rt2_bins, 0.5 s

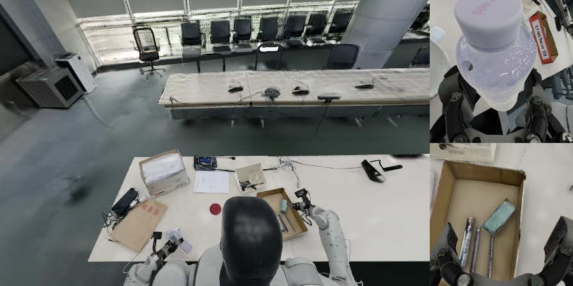R 450 -444 176, 73 32 -60, 38 -92 -2, 120. L 212 317 150, 70 -62 -35, -19 -64 74, 64. Camera -53 70 1305, 68 2 -73, 1 -100 -2

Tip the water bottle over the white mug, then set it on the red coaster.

0 128 128 128 128 128 128 0 156 104 141 180 88 99 206
